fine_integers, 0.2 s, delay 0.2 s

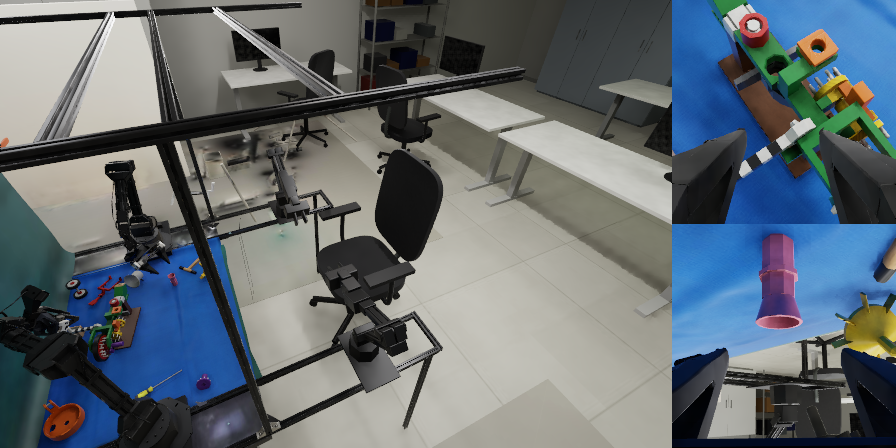R -63 -218 99, -49 51 -71, -73 -69 0, 61. L 194 55 232, -53 -52 -67, -70 72 -1, 38. Camera -346 1033 1182, -32 -70 -63, -91 42 0
-6344,-21763,9883,-24396,10502,10125,6081,19355,5464,23230,8776,-21700,4007,3844

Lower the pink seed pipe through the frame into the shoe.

-7257,-20359,8415,-24583,9867,10119,6182,19355,5464,23231,8776,-21700,4007,3932
